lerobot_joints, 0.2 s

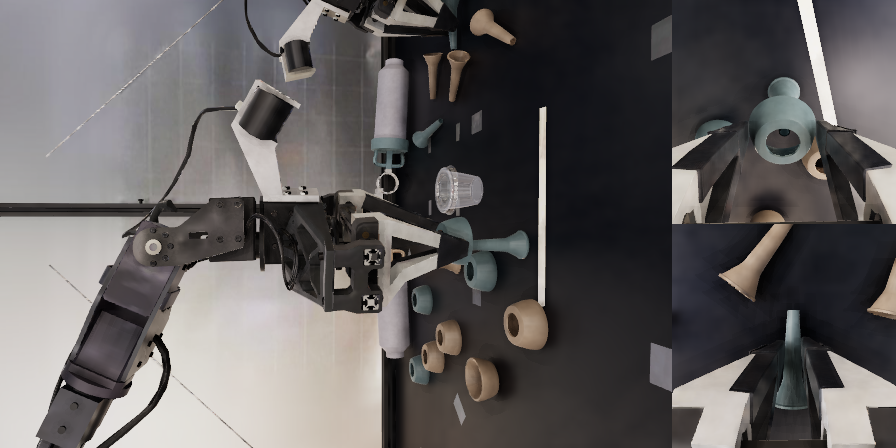R joints -36 -1 53 21 21 -44, 158 -196 18, 7 34 -94, 98 -17 1, 9. L joints 4 22 4 0 63 19, 33 24 66, 0 -2 -100, -97 26 0, 36. Camera -311 7 198, 99 2 -14, -14 0 -99
{"right_j1.pos": -35.9, "right_j2.pos": -1.2, "right_j3.pos": 52.9, "right_j4.pos": 20.9, "right_j5.pos": 21.3, "right_j6.pos": -43.7, "right_grip.pos": 15, "left_j1.pos": 4.0, "left_j2.pos": 21.8, "left_j3.pos": 4.1, "left_j4.pos": -0.3, "left_j5.pos": 63.0, "left_j6.pos": 19.1, "left_grip.pos": 62}

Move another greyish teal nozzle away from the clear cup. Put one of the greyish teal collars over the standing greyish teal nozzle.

{"right_j1.pos": -35.9, "right_j2.pos": -1.1, "right_j3.pos": 52.9, "right_j4.pos": 21.0, "right_j5.pos": 21.2, "right_j6.pos": -43.9, "right_grip.pos": 0, "left_j1.pos": 4.0, "left_j2.pos": 22.3, "left_j3.pos": 4.6, "left_j4.pos": -0.3, "left_j5.pos": 63.0, "left_j6.pos": 19.1, "left_grip.pos": 44}
